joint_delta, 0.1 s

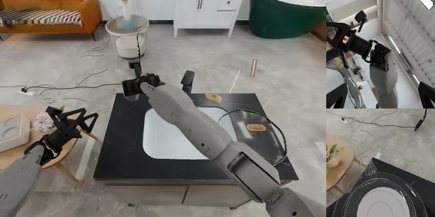R joints -42 -2 47 75 -58 -45 -25, 728 208 147, 62 50 -60, 49 -85 -21, 75. L joints -17 47 4 -103 106 33 43, 506 319 221, 56 -76 33, -50 1 87, 90. Torso joints -345. Base. Head 0 50. Camera 161 61 664, 64 0 -77, 0 -100 0

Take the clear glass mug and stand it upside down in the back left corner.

R458525546430501500488459 L500500499500500500500501 B500500500
